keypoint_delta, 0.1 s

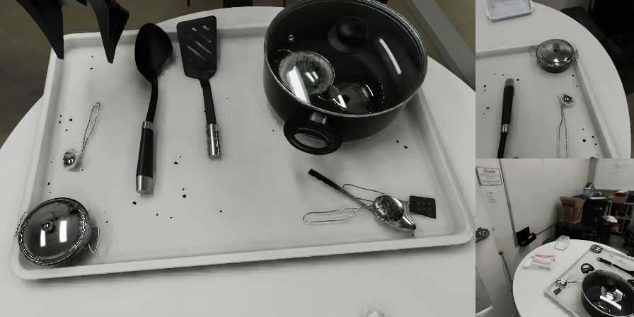R -233 420 393, -9 57 -82, -99 -1 10, 74. Camera 539, 0 89 45, 100 1 0

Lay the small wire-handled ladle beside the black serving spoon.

R543440524504507507504508504
